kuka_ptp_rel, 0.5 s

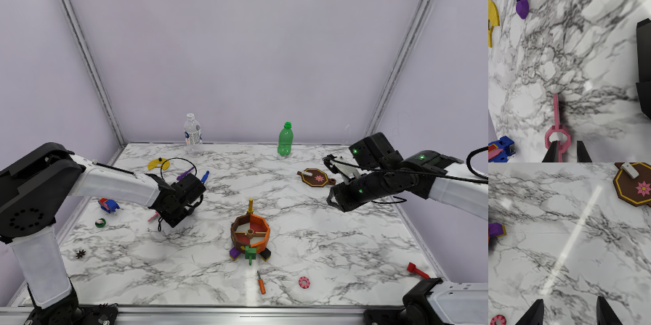R joints 30 66 56 -48 1 2, 254 -255 177, 47 25 -85, 47 -88 0, 39. L joints -43 104 55 -27 -39 2, 325 245 40, 58 34 -74, -43 -64 -63, 17. Camera -174 1 659, 77 -1 -64, 0 -100 1

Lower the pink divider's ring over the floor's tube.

R: PTP_REL {A1 -0.11, A2 0.01, A3 -0.23, A4 0.25, A5 0.10, A6 0.00}
R: GRIP(38.7)
L: PTP_REL {A1 -0.11, A2 0.11, A3 -0.06, A4 0.17, A5 -0.12, A6 -0.03}
L: GRIP(15.7)
